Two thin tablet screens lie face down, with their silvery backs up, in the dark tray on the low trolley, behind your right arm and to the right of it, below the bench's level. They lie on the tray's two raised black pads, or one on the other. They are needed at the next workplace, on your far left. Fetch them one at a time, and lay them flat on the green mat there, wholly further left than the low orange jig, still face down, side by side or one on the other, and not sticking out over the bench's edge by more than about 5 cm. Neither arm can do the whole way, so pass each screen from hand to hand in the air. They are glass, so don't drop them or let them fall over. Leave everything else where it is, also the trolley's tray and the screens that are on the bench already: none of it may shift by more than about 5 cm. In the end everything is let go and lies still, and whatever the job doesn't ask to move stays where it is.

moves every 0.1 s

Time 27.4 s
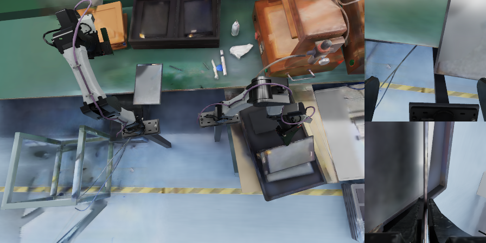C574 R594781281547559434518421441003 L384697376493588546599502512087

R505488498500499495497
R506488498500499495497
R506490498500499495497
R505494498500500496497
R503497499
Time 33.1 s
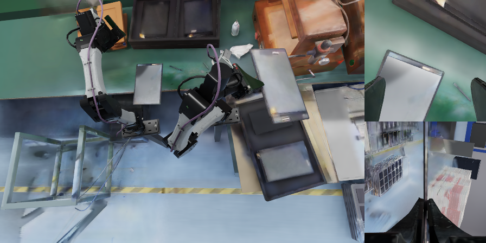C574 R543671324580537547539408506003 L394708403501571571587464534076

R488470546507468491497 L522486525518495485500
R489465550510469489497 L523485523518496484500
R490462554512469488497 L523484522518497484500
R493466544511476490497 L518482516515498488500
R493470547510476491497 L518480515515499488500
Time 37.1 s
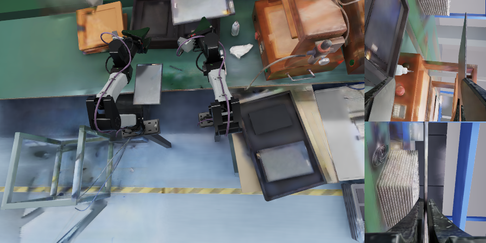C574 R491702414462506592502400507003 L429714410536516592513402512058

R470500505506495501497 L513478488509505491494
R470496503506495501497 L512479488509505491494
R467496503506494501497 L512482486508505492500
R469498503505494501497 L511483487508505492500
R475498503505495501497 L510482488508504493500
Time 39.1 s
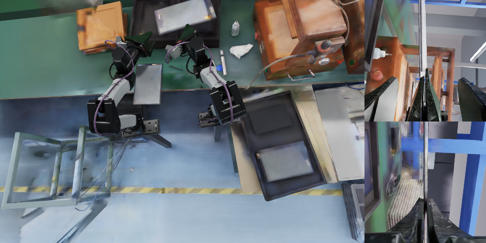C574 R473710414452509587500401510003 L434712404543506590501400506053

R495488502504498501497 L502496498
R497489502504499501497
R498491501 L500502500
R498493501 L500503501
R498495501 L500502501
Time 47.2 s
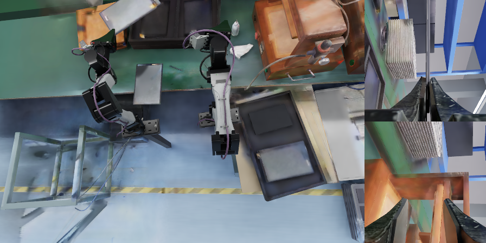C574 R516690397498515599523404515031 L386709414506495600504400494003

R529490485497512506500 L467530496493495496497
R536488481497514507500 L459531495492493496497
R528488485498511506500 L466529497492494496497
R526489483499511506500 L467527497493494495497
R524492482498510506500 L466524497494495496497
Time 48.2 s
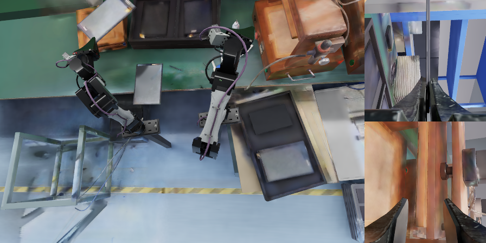C574 R541682381532517593536407505031 L357713408487496599504400497003

R518494482500509506500 L464520496496494495497
R515495482500508506500 L464521496496494494497
R515496481500509506500 L463521495496494494497
R520494476501512507500 L456522493496493493497
R514494481502509506500 L463522494496494493497
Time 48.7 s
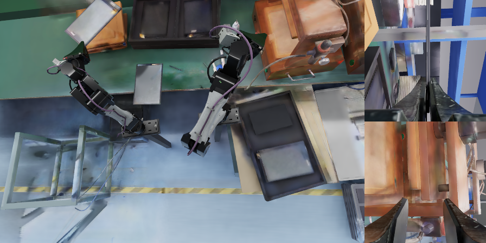C574 R550681372547519586540408498031 L342714404477496597504400497003

R513496481502509506500 L463523493496494493497
R513497480502510506500 L463524493496494493497
R517497476502512506500 L457525491496493493497
R512496482502509505500 L463524492496494493497
R511497482502509505500 L463526491496494492497
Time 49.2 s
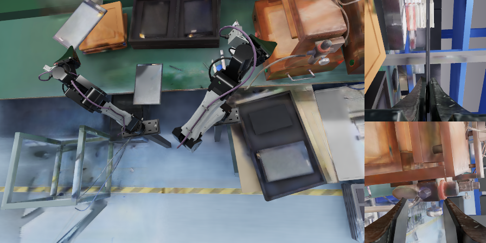C574 R558681363560520577543410490031 L328716400468496595505400497003

R511498481502510505500 L463527491496494492497
R515499476502513505500 L457529490497493492497
R511498481502510504500 L464528491497494492497
R511500481502510504500 L463529490497494492497
R513501480503511504500 L462530489497494492497
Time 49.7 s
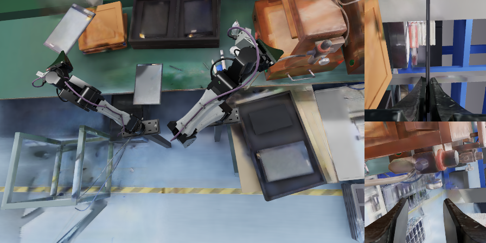C574 R564682354571523566544412483031 L314718396461496592505400497003

R516501476503513505500 L456530488497493492497
R511501483503510504500 L464530489497493491497
R511504484503509505500 L464532488497493491497
R513506483503511505500 L463534488497493491497
R517509477502514506500 L455537486497492491497
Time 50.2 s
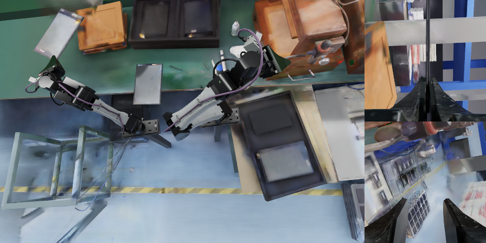C574 R569682345581523554542414473031 L300720391454495589506400498003

R514509484502511505500 L462536487497493491497
R516514483502511506500 L463537486497493490497
R518517480502513506500 L463538486497493491497
R522521475502516507500 L457540484497492491497
R519519482501512506500 L464540486497492490497
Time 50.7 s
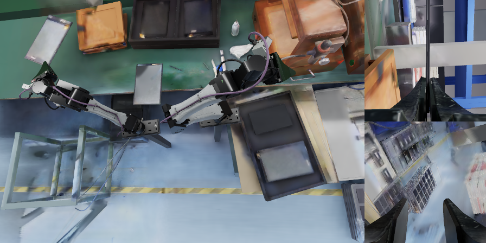C574 R573686336587527541542416465031 L286724385447495585506400498003

R520518481502513505500 L464543485497492490497
R521518478502515504500 L463544485497492490497
R523520473502517504500 L456546483497491490497
R520516478502514503500 L463545483497491489497
R520517478502515503500 L462548481497490489497
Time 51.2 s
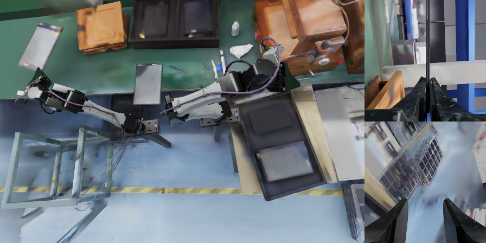C574 R579693328591532527541419459031 L275728381442494581507400498003

R520519476502516502500 L461550481496489489497
R522523472502518503500 L456553480496489489497
R519520476502515502500 L462552481496489488497
R518520476502515502500 L462555479496489488497
R518521475502516501500 L461558478496488488497
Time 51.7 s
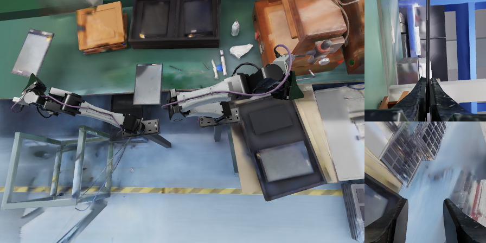C574 R584701319592537510537421452031 L262733375436493576509400498003

R520525471502518502500 L457561477495488488497
R517521476502515502500 L464560479495489487497
R516523476502516501500 L464561477495488487497
R515525475502517500500 L463562476495488488497
R515530471501519501500 L460564475495487489497
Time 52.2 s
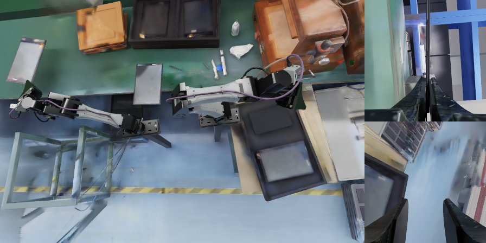C574 R589713310590543494533423446031 L250740368430493571510400500003

R513523475501516501500 L467561478495489488497
R512524476501517500500 L470562476496489487497
R512527475501518500500 L471560477496490488497
R512536472500520501500 L470559476496489490497
R509528477500516501500 L477556480496491489497
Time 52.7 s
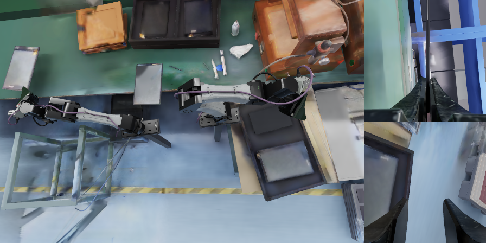C574 R593726302585549478528424441031 L240746362424493565511401501003

R507527479500516500500 L483554483497492488497
R508527479499518498500 L487550487497493488497
R508537476499520500500 L488547490497494490497
R505532480499517501500 L490545491497494490497
R504530482499516500500 L491546491497495489497
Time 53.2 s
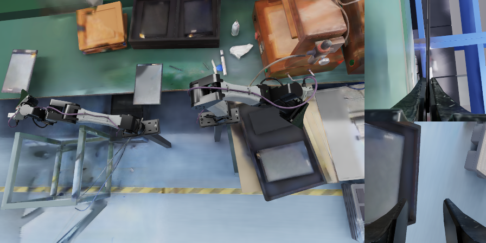C574 R595738297577553465524425439031 L237748360423492563511401502003

R504530483498517498500 L493546491497495488497
R503541483498518500500 L493546491497495488497
R500535486498516501500 L494546492497495488497
R500532487497515500500 L494546492497495488497
R502532489497515498500 L495542493498495489497
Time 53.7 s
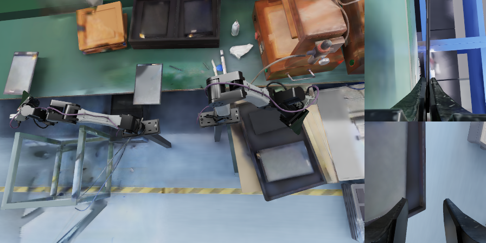C574 R596750292569554452516424438031 L236751359422495562509400503003

R501542491496516500500 L496532494498496491497
R499533494497512500500 L498516497499498495497
R499531495496512499500
R502531495496512497500 L500493501
R502542495495513499500 L501492502
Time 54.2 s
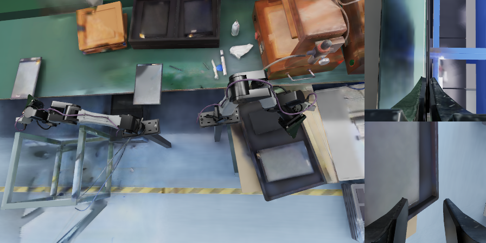C574 R595767290558555440512421439031 L235761357419504559499400505003

R502544496495512500500 L501493502
R507539498495511497500 L501493502
R509537499496510496500 L501493502
R506525499497508496500 L501493502
R502525499497506497500 L501493502
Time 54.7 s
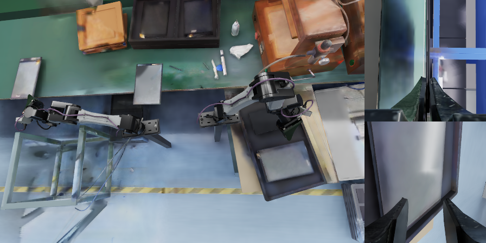C574 R597784290551555434510420441031 L235761357419504559499400505003

R500525499497505498500 L501493502
R499531500497504500500 L501493502
R497530500497503501500 L500493501
R497518499497503500500 L500493501
R496514499498503499500 L500494501
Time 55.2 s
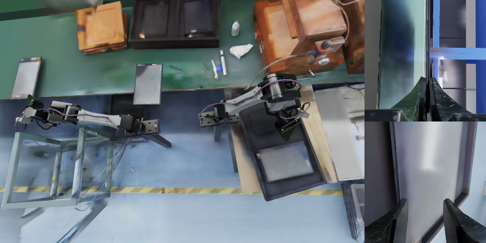C574 R597792290550555433510419442031 L235761357419504559499400505003

R496513499498503500500 L500494501
R494516499497503501500 L500494501
R492517498497503503500 L500495501
R491516498497502503500 L500496501
R492515498497502502500 L500496501
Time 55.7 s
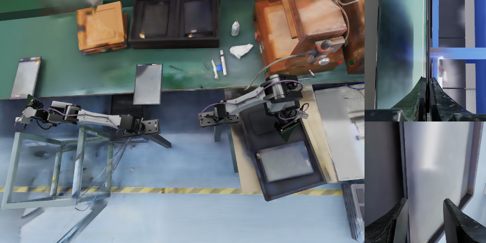C574 R597796290549555432510419442031 L235761357419503559500400505003

R492513498497502502500 L500496501
R492512498497502502500 L500496501
R492511498497502503500 L500497501
R492509498497502503500 L500497501
R492509498497502503500 L500497501
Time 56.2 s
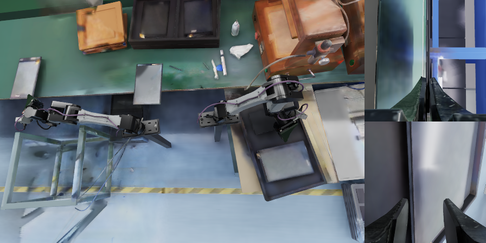C574 R597798290549555432510419442031 L235761357419503559500400505003

R492508498497502503500 L500497500
R492508498497502503500 L500497501
R491508498497502503500 L500497501
R491508498497502503500 L500497500
R492507499498502502500 L500497500
R495503499 L500498501
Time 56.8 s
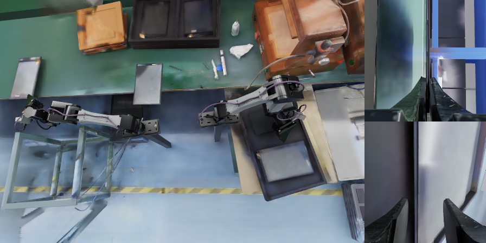C574 R595800290547555431511418443031 L235761357419503559500400505003

L500497500
L500498500
L500498501
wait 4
R503501499 L500500499
R506502498500498499500 L501502499
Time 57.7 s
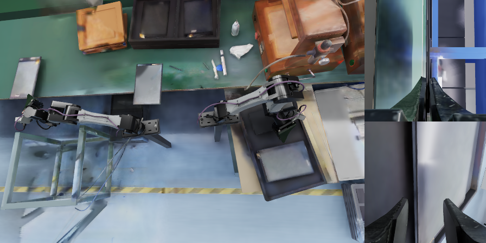C574 R595800290547554430510418443031 L235760357419502559501400505003

R507505493 L501507496
R506508488 L500513493
R507510485 L500519491
R508511483 L499525489
R509509484501497501500 L500532488
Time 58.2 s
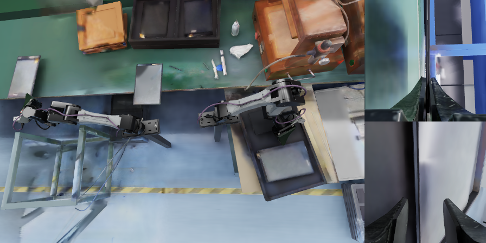C574 R595803285546553429509417445031 L235757357420499560505400504003

R509507485501496501500 L500540488500499497497
R509506486502497500500 L502549490500499494497
R507506486502497500500 L503556492499499493497
R506505490502497501500 L503558492499498492497
R505503493502497501500 L503557492499498492497
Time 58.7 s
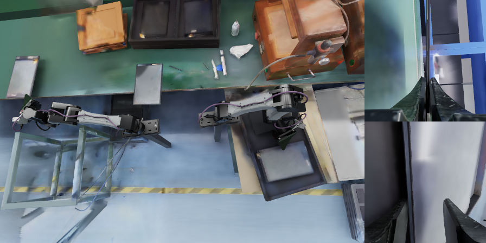C574 R595806280545553428509417444031 L234758356420497560507400504003

R504502497502497501468 L503552492499498492497
R502501499502497502468 L502547492499498493497
R500494499501497503483 L502545493499498493497
R499487500501497504488 L502545493499498493497
R500475499501497504488 L503546492499498493497
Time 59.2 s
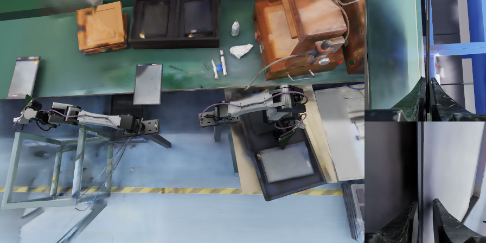C574 R596805280545554429510417444012 L235760356420497560507400504003

R501465498502496504488 L503545493499498493497
R501460493502496504490 L502537494499498494497
R501462490502496505490 L501522496499499496497
R500464489503497505492 L501506499
R498467490503497506494
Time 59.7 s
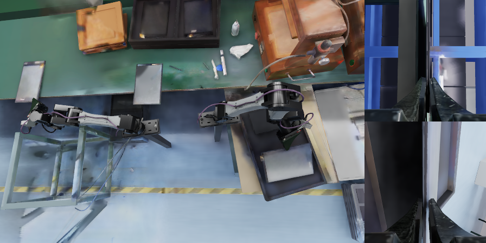C574 R597790276544553428510417445005 L235770355420502559501400503003

R497476494503497506495
R497480498503496504500
R497483500503496503500
R498480500502497501500
R500479499502497500497
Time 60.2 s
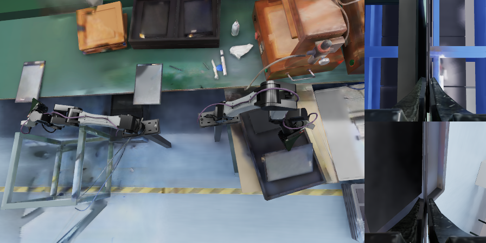C574 R597784275544556430513419443003 L235770355420502559501400504003

R501479498
R502479497
R503479497500499498497
R503479496499499497497
R505478496499499495497
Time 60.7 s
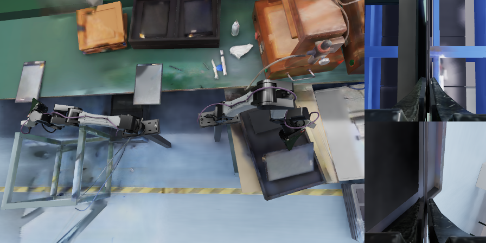C574 R597781276544557431514419443003 L235770355420502559501400504003

R505478496499499495497
R504480496499499496497
R503482496499499496497
R503484496499500497497
R502485496499499497497
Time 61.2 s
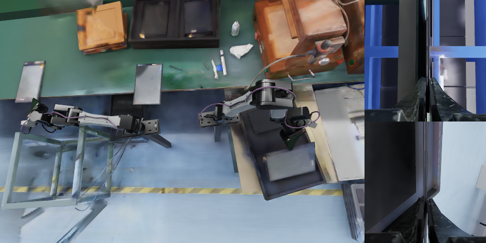C574 R597780276545556431513419443003 L236770355420502559501400504003

R503484496499499497497
R503486496499500497497
R503490497
R501497499
hold
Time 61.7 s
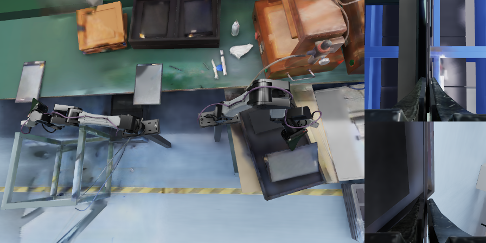C574 R598776275547554430510418443003 L236770355420502559501400504003

hold
L499502499500500500514
L499502499500500500505
L499501500501500499525
L499498500504500498518
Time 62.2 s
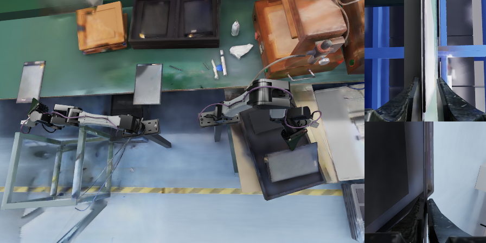C574 R598776275547554430511418443003 L236771354420503559502400508022

L499498500505500498538
L499499500505500498525
L500499501504500498527
L500499500503501499513
L501500498503501499508
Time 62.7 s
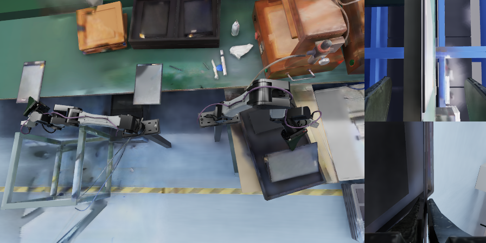C574 R598776275547554430511418443003 L235771354419503559501400507065

L501499495
L502499489502502500500
L503500485502503500500
L504500483502503500500
L504500484502502500500
